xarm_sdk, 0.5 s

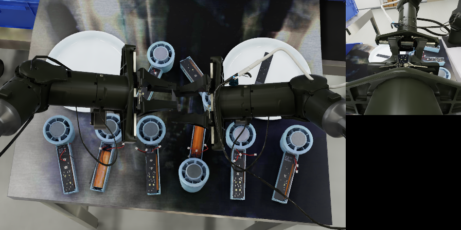R 262 -4 155, 5 96 -28, 99 0 17, 35. L 264 16 189, 8 -92 -38, -99 -3 -14, 19. Camera -20 13 859, 35 -1 -94, 0 -100 1
right.set_servo_cartesian([261.6, -4.0, 155.0, 149.6, -70.7, 119.0])
right.set_gripper_position(348)
left.set_servo_cartesian([263.8, 15.6, 189.0, -159.0, -66.3, -107.7])
left.set_gripper_position(190)

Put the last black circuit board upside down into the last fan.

right.set_servo_cartesian([285.8, -49.9, 132.1, 149.6, -49.6, 125.3])
right.set_gripper_position(355)
left.set_servo_cartesian([190.2, 25.7, 166.3, -169.9, -55.6, -109.4])
left.set_gripper_position(146)
